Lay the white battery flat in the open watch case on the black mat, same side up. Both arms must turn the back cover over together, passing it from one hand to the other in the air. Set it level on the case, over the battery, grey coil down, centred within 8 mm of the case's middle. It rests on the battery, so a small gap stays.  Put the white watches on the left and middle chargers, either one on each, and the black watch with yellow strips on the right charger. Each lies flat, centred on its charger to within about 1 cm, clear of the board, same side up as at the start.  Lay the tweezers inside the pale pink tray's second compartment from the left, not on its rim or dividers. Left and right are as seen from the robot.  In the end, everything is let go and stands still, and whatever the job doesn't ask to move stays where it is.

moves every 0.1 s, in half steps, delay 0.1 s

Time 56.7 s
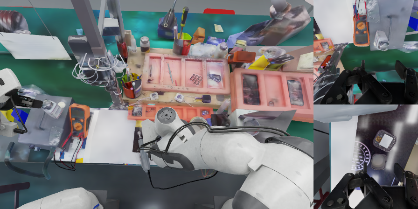C567 R514761311503600498489502599060e563610253 L390675323506595530402500520067e433610193

R504528497503512506500
R503528499503508506500
R500526500503506506500
R499524502503504506500
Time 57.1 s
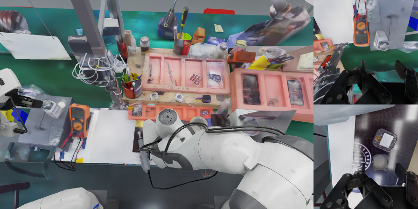C567 R514764311502600498495502600065e562611254 L390675323506595530402500520067e433610193

R497518501503502506500
R497514501503502506500
R495510502503502506500
R495508502503502506500
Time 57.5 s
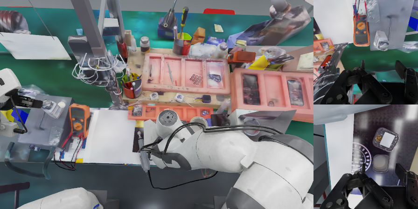C567 R515766311503600498495502600065e561612255 L390675323506595530402500520067e433610193

R495506502503502506500
R495506502503502506500
R497506498
R499506497
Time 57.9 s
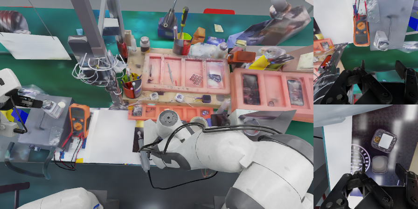C567 R514766311501600499497501600065e561612255 L390675323506595530402500520067e433610193

R502504497
hold
hold
hold
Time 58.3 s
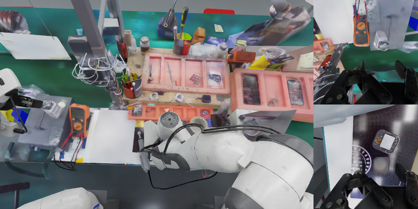C567 R514767310500600500496500600065e560612255 L390675323506595530402500520067e433610193

hold
hold
hold
hold
hold
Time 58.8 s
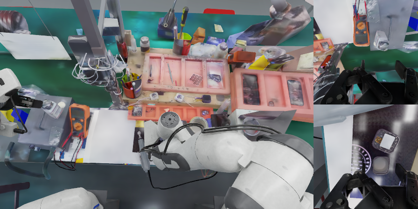C567 R514767311500600500496500600065e560612255 L390675323506595530402500520067e433610193

hold
R499500502
R499502502
R498504503
R498506503
R498506503
R498506503
R496506503
R496506503
R496506503
R498504503
R498504503500500500460
R498502503500500500460
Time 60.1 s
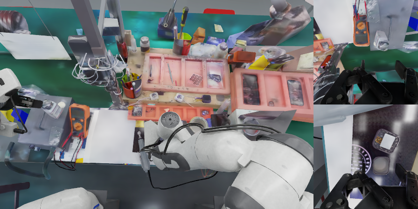C567 R514768311500600499496501600063e560612256 L390675323506595530402500520067e433610193

R498500503500500500460
R498500503500500500460
R498500503500500500460
R499500502500500500465
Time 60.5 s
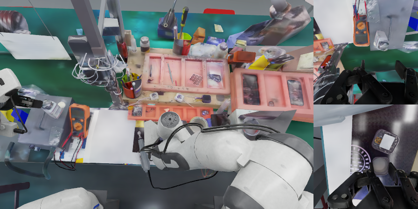C567 R514768311500600500496500600036e560613256 L390675323506595530402500520067e433610193

R500484500500500500465 L516502500501494494500
R500468500500500500465 L532504500501490489500
R500440500500490509490 L563510498499480477500
R502414497497482517490 L592512499501474466500
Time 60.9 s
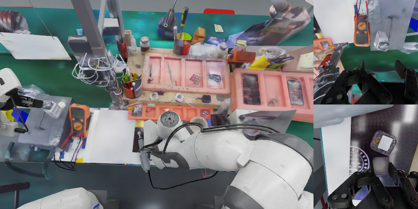C567 R513767312499600500495500600035e561612256 L391675323507595530401502517067e433610193

R506394494496468532490 L616516498498464453500
R511382488496460541490 L626518495496456445500
R519382483499454547490 L626520492492452441500
R520384481501450551490 L621520492489450437500
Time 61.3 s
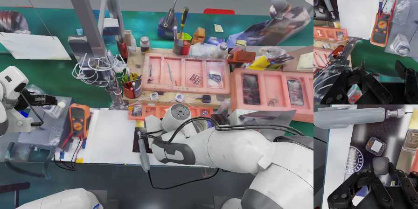C567 R510755315483598499482498598035e569608253 L405677324522593530403524499067e433611192

R516392479508448552490 L614518492485450437500
R510398478509448553490 L609516494483450436500
R507404479513450555490 L604514494478452437500
R506408481517452555490 L601514494476454436500
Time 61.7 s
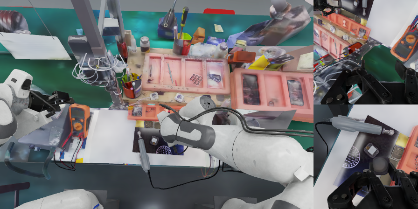C567 R511740316455589495458484589035e580602246 L423679323545584530421554470067e432611190

R507412483519454556490 L604514494471456436500
R506414485521456557490 L609516494467456436500
R507416488525460557490 L608516496462460436500
R507416488527462558490 L607516497460462437500
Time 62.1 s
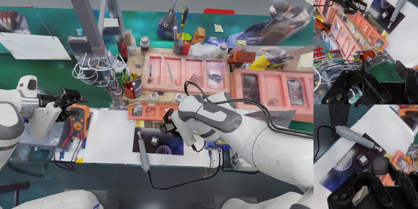C567 R510728318433573492448460575035e586601243 L438680322564571529449567446067e430611190

R505416487529466559490 L601518499457464437500
R505416487530468558490 L598518500454466438500
R504416489533472560490 L594520500451470441504
R503416490533474560490 L590520499449472440500
